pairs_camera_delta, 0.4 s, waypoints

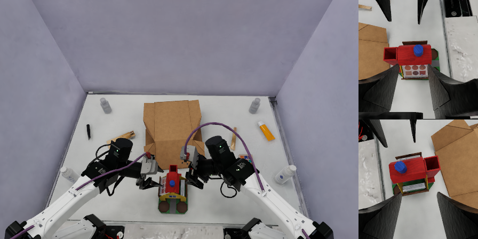R 36 210 806, -79 22 57, 21 -78 59, 61. L -71 221 797, 92 25 30, -6 84 -53, 51. Camera 980, -1 -56 -83

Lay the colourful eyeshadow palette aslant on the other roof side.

R: position x=+44 y=-35 z=+7 rotation rx=-2.1 ry=+10.7 rz=+9.7 grip=+6 | L: position x=+5 y=+5 z=-9 rotation rx=-2.3 ry=-6.8 rz=+2.6 grip=-1
